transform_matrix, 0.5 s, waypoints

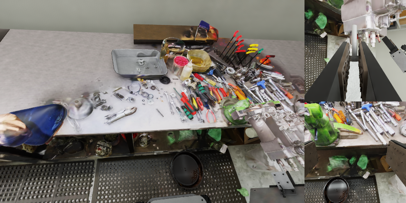R 371 -455 262, 79 -4 -61, -4 -100 0, 78. L 309 -96 320, 40 -72 -57, 4 -61 79, 9. Camera 344 309 698, 49 -12 -86, -8 -99 10
right matrix: 0.612 -0.042 0.790 0.371 -0.023 -0.999 -0.035 -0.455 0.790 0.003 -0.613 0.262; gripper: 0.078
left matrix: 0.917 0.036 0.398 0.309 0.336 -0.609 -0.719 -0.096 0.217 0.793 -0.570 0.320; gripper: 0.009

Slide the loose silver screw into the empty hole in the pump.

left matrix: 0.874 0.083 0.480 0.296 0.432 -0.585 -0.686 -0.144 0.224 0.807 -0.547 0.308; gripper: 0.000
